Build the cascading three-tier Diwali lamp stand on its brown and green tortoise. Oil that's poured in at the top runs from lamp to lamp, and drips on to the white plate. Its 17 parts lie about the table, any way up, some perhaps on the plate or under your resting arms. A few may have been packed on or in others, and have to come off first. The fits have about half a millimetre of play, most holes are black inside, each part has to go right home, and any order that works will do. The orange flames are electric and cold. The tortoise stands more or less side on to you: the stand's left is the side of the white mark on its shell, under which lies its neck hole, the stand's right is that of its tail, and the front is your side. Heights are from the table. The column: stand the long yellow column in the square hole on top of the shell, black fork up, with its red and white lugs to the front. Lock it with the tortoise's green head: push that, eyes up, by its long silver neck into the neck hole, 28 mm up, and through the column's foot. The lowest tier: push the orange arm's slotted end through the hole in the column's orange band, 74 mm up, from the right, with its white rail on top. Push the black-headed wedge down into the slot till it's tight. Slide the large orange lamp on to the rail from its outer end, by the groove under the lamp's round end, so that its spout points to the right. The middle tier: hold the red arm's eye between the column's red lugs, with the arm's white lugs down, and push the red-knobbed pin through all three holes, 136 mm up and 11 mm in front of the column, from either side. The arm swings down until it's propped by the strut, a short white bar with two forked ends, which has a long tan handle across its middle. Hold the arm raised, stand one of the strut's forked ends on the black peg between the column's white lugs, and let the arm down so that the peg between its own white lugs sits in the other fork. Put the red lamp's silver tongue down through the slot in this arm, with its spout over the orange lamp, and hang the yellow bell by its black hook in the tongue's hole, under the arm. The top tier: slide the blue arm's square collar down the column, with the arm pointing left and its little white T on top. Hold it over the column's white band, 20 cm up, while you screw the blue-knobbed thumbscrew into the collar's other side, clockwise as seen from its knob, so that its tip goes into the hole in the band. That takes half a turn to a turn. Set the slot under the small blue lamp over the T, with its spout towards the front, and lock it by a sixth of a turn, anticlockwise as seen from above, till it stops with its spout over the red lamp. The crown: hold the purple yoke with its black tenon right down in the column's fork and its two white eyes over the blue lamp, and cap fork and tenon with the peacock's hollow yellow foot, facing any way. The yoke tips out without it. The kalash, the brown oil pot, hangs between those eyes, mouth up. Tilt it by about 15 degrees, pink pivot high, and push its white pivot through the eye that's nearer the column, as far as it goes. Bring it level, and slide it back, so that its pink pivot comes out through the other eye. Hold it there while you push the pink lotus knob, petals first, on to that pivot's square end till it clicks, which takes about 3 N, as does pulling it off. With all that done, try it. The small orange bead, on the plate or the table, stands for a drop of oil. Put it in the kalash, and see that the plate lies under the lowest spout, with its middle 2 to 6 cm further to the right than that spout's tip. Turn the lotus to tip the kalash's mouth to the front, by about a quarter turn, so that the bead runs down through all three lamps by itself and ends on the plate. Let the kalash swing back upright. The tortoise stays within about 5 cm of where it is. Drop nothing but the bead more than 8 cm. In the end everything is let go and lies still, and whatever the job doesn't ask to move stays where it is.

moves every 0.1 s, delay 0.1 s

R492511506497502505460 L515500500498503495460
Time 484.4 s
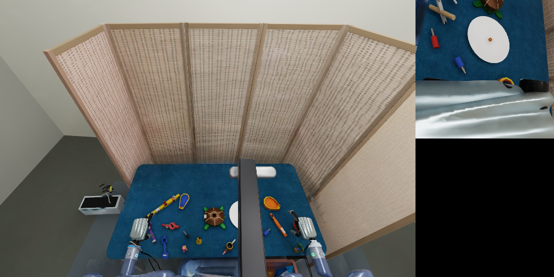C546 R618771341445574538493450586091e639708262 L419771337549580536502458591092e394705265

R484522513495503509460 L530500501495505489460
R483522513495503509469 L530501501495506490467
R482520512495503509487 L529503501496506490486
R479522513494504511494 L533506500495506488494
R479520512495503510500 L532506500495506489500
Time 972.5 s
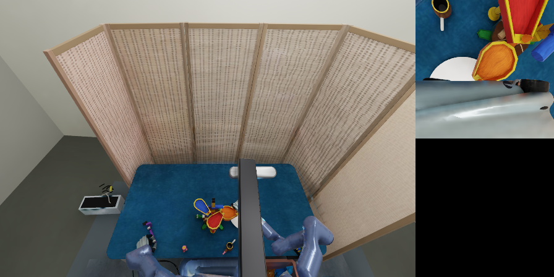C546 R544776363476597510428476564015e614702309 L414822330560569541446498584005e421744298

L499481500
L500476500
L499484501e491488503
L499495501e493494499
hold
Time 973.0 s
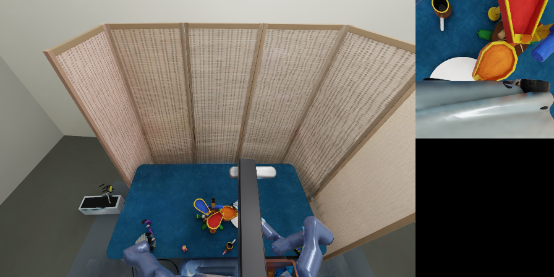C546 R544776363476597510428476564015e615703309 L414815331560569541446497584004e419740300

hold
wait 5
R513504493501506505509
R525509486501511510509
R522510487499510509506
R521507487500510509500
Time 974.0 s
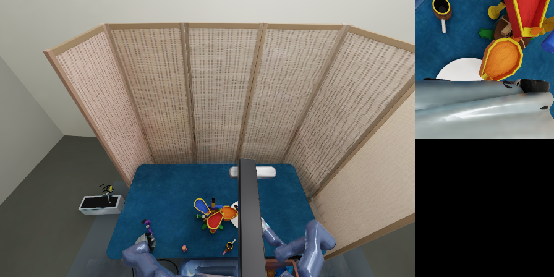C546 R550779360470594513436470571020e619709305 L414815330560569541446497584004e419739300

R526507485501512511500
R522509487500509508500
R522507488500509508500
R526508485501512510500
R522509488500510508500
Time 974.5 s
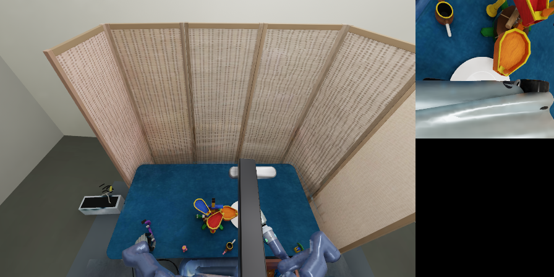C546 R561782353458588519455461580020e625721297 L414815330560569541446497584004e419739300

R521508488500509509500
R527508486501512510500
R523508487500510507500
R521507487500509508500
R526508485501512511500
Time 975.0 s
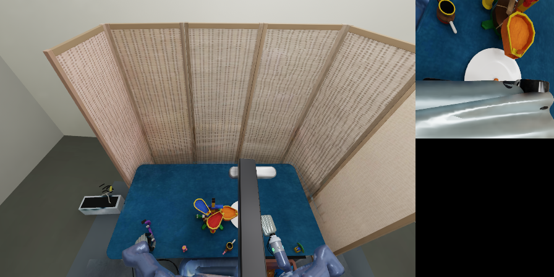C546 R571786347450582527474456586020e629731287 L414815330560569541446497584004e419739300

R522509488500510507500
R521507488500509507500
R526508485501512511500
R522508487500510507500
R521508487500509507500
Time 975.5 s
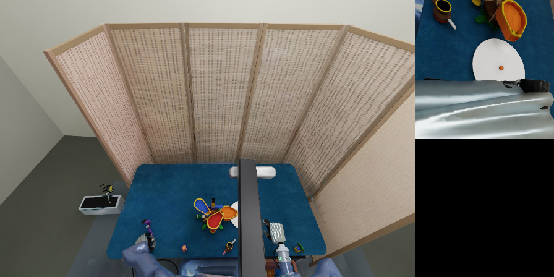C546 R584790340442572538500453588020e630739275 L414815330560569541446497584004e419739300

R527509485501512511500
R523508488500510507500
R522508488500510507500
R526508485501512510500
R523508487500510507500
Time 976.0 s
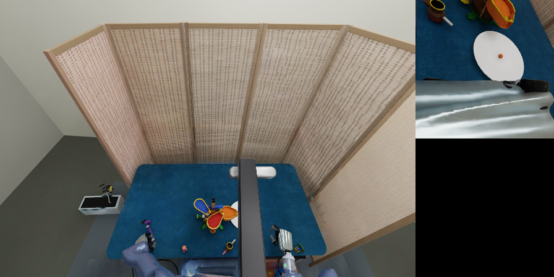C546 R595794334439562549523454586020e630743266 L414815330560569541446497584004e419739300

R522508488500510508500
R527509486500512510500e498504475
R523509487499510507500e498502478
R522508487500509507500
R526510485500512510500
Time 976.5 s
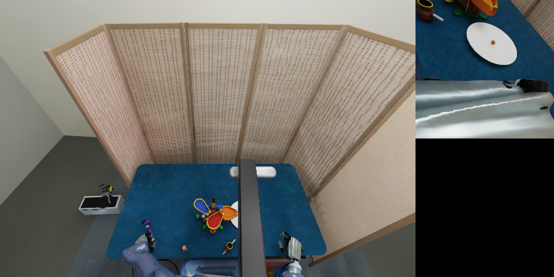C546 R606798328440554559543459581020e629745257 L414815330560569541446497584004e419739300

R522509487499510507500
R521509488500509508500
R526510485500511510500
R522510487499510507500
R522508487499510507500
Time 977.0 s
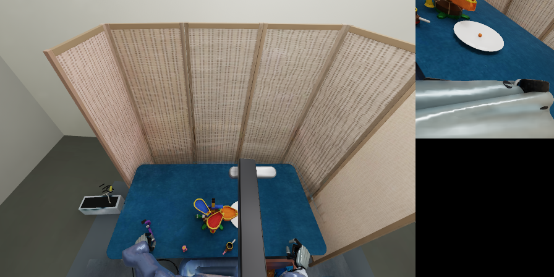C546 R618802322443543570563467571020e628745250 L414815330560569541446497584004e419739300

R526510485500512510500
R522509487499509508500
R522509487500509508500
R525509486500511510500
R522509487499510507500
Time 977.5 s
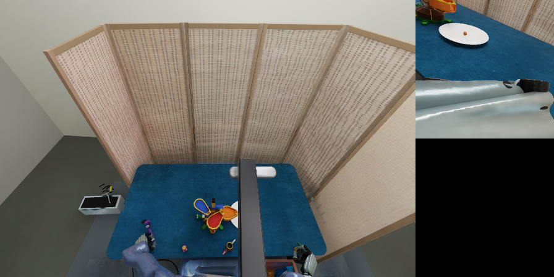C546 R630806315451534580579479557021e628744245 L414815330560569541446497584004e419739300

R518507489500508506500
R517507490500507507500
R516507490499507506500
R513504492499506504500
R510504494500505504500
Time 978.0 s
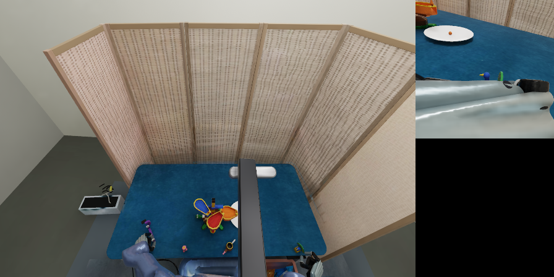C546 R639809310459530586588489546021e628742242 L414815330560569541446497584004e419739300

R506502496500503502500
R505503498500502502500
R506504500500503503500
R507505500500504503500
R506505501500503503500
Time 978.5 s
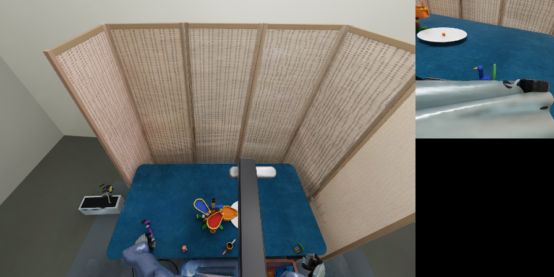C546 R642811309463528589591493540021e628742242 L414815330560569541446497584004e419739300

R505505502500503503500
R504503501500502502500
hold
hold
hold
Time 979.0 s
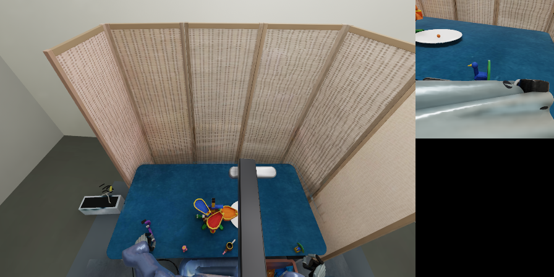C546 R644812309465526590593496537021e628742243 L414815330560569541446497584004e419739300

hold
R498502507
R495504513
R493504516
R494504515
R495504512
R496503509
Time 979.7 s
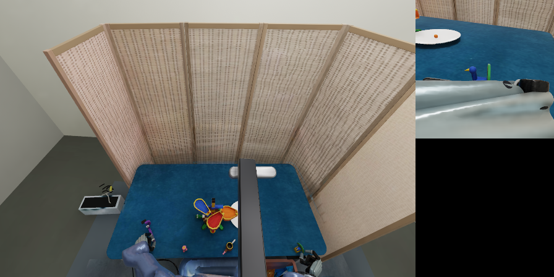C546 R642814315465526590593496537021e627745246 L414815330560569541446497584004e419739300

R499503507500500500487
R500504507500500500487
R501504505500500500490
R500504504
R500502503
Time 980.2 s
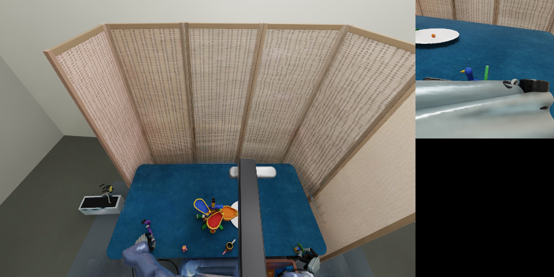C546 R642816318465526590593496537006e627746248 L414815330560569541446497584004e419739300

R499501502
R500500500500500501496
hold
hold
hold
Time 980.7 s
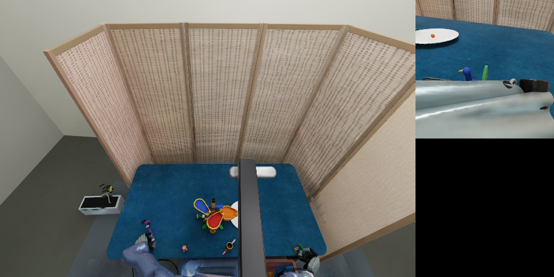C546 R642816319465526590593497537003e627747248 L414815330560569541446497584004e419739300

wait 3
R500495500
R500490500
R501482500
R502477499
R503484499
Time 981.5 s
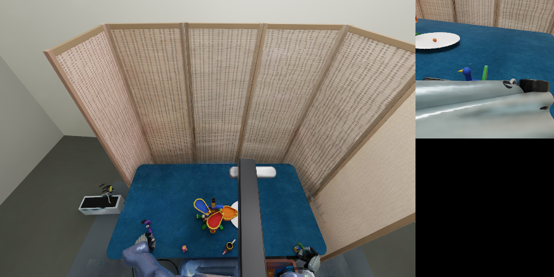C546 R641811319464526590593498537003e628744248 L414815330560569541446497584004e419739300

R503495499
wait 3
L501499501e500499501
L503498506501502500500e499497502
L507496512501504499500e497494503
L511493519502506498500e495490504
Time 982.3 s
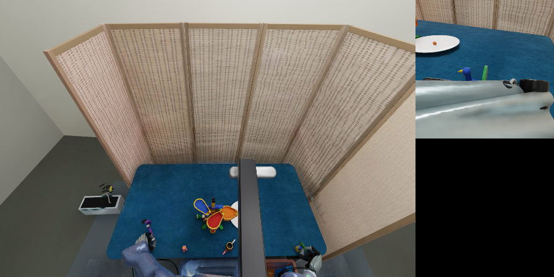C546 R642808319465526590593497537003e630741247 L414815331561569540447497585004e418738300

L515489524503508498500e494487505
L519486529504510499500e493485506
L523481534506512499500e492482506
L526476537507514499500e492479507
L529470539508517501500e492475507
